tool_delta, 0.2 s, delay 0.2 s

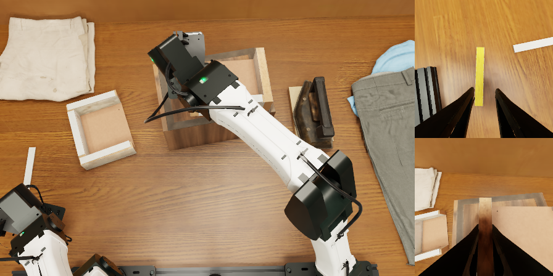R -41 693 409, -7 77 63, 100 2 9, 18. L -405 860 93, -46 88 13, 21 -3 98, 37. Camera 907, -1 94 35, 100 1 0

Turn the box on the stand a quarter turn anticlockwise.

R495504461525502463482 L477490530503495501499
